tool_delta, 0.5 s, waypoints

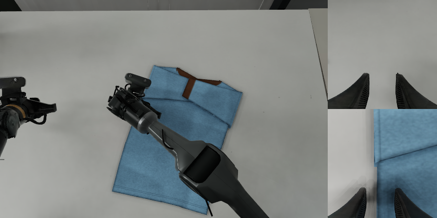R -80 874 309, 9 96 28, 94 1 -34, 30. L -374 756 281, -13 84 53, 99 8 11, 29. Camera 891, 0 94 33, 100 0 0

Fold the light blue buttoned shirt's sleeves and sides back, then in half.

R502499502499501499470 L500500500500500500501
